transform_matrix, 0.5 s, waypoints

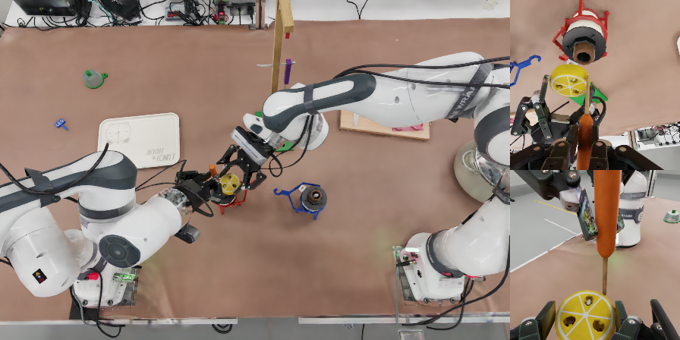R 191 109 191, -55 64 -53, 76 66 0, 65. L 182 146 280, 62 -32 -72, 47 88 1, 15. Camera -92 24 1045, 36 1 -93, 0 -100 -1
right matrix: -0.349 0.755 -0.555 0.191 0.402 0.656 0.640 0.109 0.847 0.000 -0.532 0.191; gripper: 0.065
left matrix: -0.630 0.470 0.619 0.182 0.339 0.883 -0.324 0.146 -0.699 0.006 -0.715 0.280; gripper: 0.015

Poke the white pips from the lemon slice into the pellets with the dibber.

right matrix: -0.352 0.752 -0.557 0.195 0.400 0.659 0.637 0.121 0.846 0.002 -0.533 0.175; gripper: 0.024
left matrix: -0.623 0.486 0.613 0.180 0.348 0.874 -0.340 0.138 -0.701 0.002 -0.713 0.283; gripper: 0.000
